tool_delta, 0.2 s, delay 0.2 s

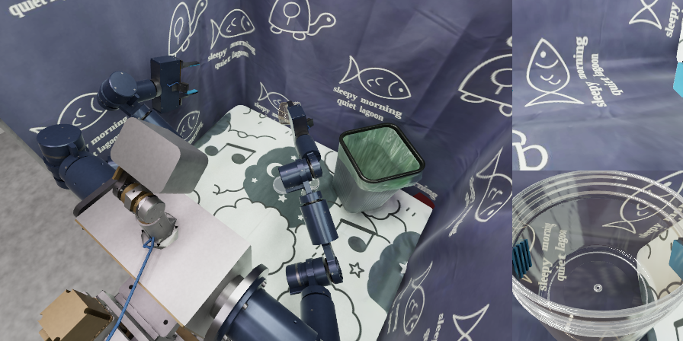R 127 702 740, -11 26 96, 24 94 -23, 79. L -210 599 808, 58 34 74, -19 94 -28, 92. Camera 1017, 0 82 58, 100 0 0

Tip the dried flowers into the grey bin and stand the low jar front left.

R379545536499490441494 L500500500500500500499
